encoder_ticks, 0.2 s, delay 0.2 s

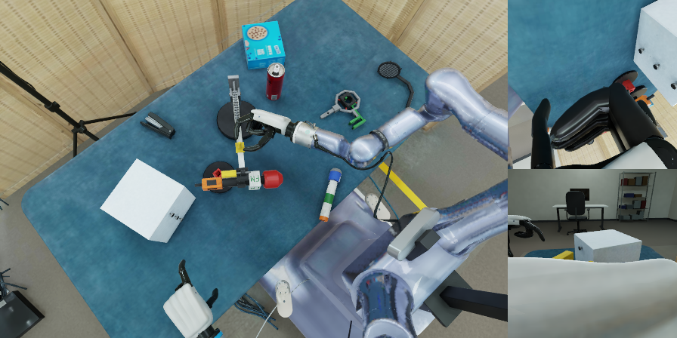R joints 66 -104 39 -87 -20 57 -14, 487 96 210, 8 100 -3, 100 -8 0, 33, tips -24 92 116, -43 117 139, -30 76 72, -48 78 65, -63 79 55. L joints -2 -73 1 -83 90 87 -7, 294 403 131, 39 -59 -71, 90 10 42, 105, tips 16 66 138, 28 158 139, 28 79 84, 44 75 72, 59 76 62. Camera 242 261 920, 22 -19 -96, -65 -76 0
2794,862,2494,1061,1817,2702,1894,33,-24,92,116,-43,117,139,-30,76,72,-48,78,65,-63,79,55,2024,1222,2054,1101,3073,3037,1973,105,16,66,138,28,158,139,28,79,84,44,75,72,59,76,62

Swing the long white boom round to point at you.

2804,850,2494,1073,1819,2706,1894,0,-19,97,105,-41,104,134,-30,76,72,-48,78,65,-63,79,55,2024,1222,2054,1101,3073,3037,1973,105,16,66,138,28,158,139,28,79,84,44,75,72,59,76,62
